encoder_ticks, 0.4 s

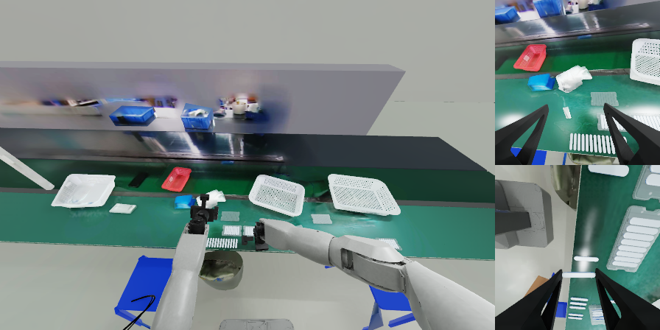R joints -42 -19 91 61 3 -40 45, 478 -13 57, -2 1 -100, 100 8 -2, 52. L joints -5 8 -1 -93 1 35 -1, 604 280 250, 79 7 -61, -1 -99 -12, 89. Torso joints -37. Base. Camera 157 59 1014, 71 0 -70, 0 -100 0
1571,1837,3082,2745,2086,1598,2556,52,1992,2140,2037,994,2065,2450,2034,89,-37,0,0,2048

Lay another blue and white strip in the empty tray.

1562,1773,3058,2770,2128,1651,2587,49,1992,2140,2037,994,2065,2450,2034,89,-37,0,0,2048
